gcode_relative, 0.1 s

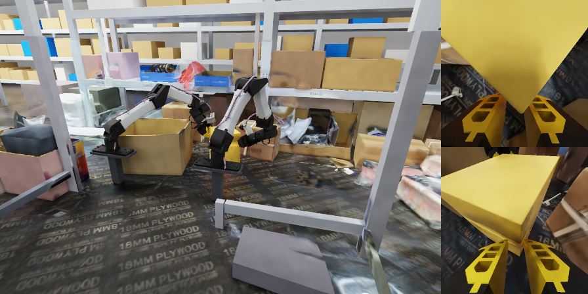R 356 -297 157, 35 79 -50, 91 -42 -3, 24. L 425 -88 160, -20 -63 -75, -97 23 7, 24. Camera -907 -541 665, 89 25 -38, 28 -96 0

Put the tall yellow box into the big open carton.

T1 G91 G1 X-0.1 Y0.1 Z-0.6
T2 G91 G1 X0.1 Y0.7 Z-0.1 A0.0 B0.0 C0.0 S24.0
